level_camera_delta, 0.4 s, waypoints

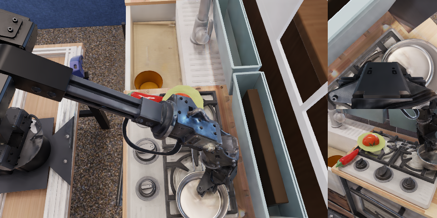R 96 468 88, 20 96 -18, -63 -2 -78, 30. Camera 515, 0 89 45, 100 0 0

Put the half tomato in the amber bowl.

R495471512503500503508
